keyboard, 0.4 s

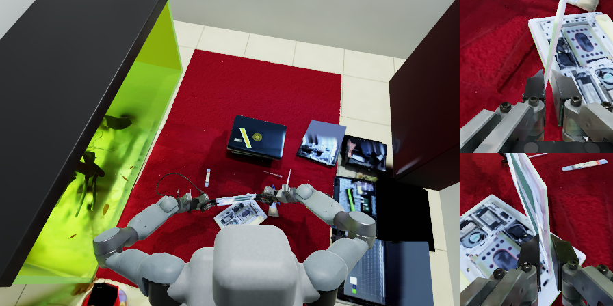R 150 1425 419, -82 56 9, 17 9 98, 11. L -46 1431 395, 79 57 22, 34 -10 -94, 8. Camera 1538, 1 90 44, 100 -1 0

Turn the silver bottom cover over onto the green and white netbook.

R> a1 r2 s12 i17 q10 l2 x11 L> a1 r1 s7 i16 e12 j4 x6
